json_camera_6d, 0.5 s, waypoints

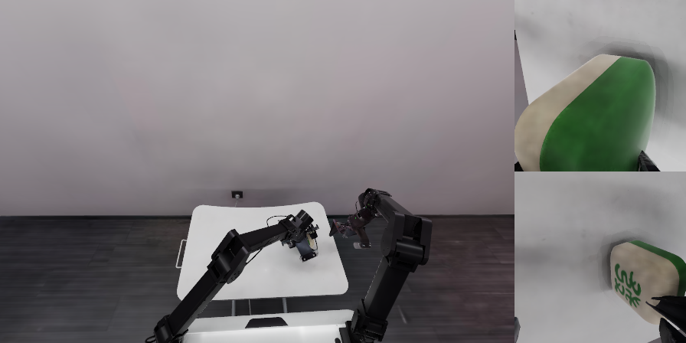R 349 272 882, -48 68 56, -85 -21 -48, 87. L 214 301 929, 45 41 80, -85 48 23, 60. Camera 953, 1 -70 -72
{"right": {"position": [0.349, 0.272, 0.882], "rotation": [0.212, 0.704, -0.678, -0.851, -0.207, -0.482], "gripper": 0.087}, "left": {"position": [0.214, 0.301, 0.929], "rotation": [0.285, 0.778, -0.559, -0.848, 0.477, 0.232], "gripper": 0.060}}

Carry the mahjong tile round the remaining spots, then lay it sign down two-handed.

{"right": {"position": [0.350, 0.272, 0.882], "rotation": [0.208, 0.706, -0.678, -0.848, -0.216, -0.485], "gripper": 0.088}, "left": {"position": [0.099, 0.249, 0.952], "rotation": [0.855, 0.475, -0.208, -0.505, 0.854, -0.125], "gripper": 0.049}}
